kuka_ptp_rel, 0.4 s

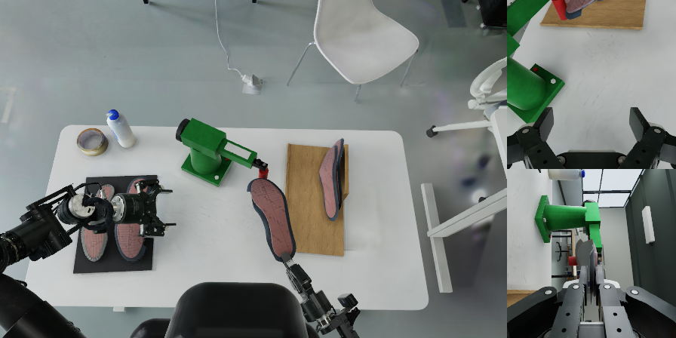R joints -29 -22 51 97 -74 -3 42, 254 -132 163, 84 53 6, -4 -5 100, 11. L joints -94 53 36 -91 -69 -10 29, 376 177 182, 26 -65 -71, -97 -18 -18, 87. Camera 67 -31 1179, 40 -1 -92, 2 -100 2

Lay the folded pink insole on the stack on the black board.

R: PTP_REL {A1 -3.42, A2 0.90, A3 4.21, A4 0.46, A5 -3.21, A6 4.55, A7 0.41}
R: GRIP(0.0)
L: PTP_REL {A1 -0.12, A2 -5.24, A3 -1.38, A4 1.91, A5 3.11, A6 -3.72, A7 2.09}
L: GRIP(87.3)
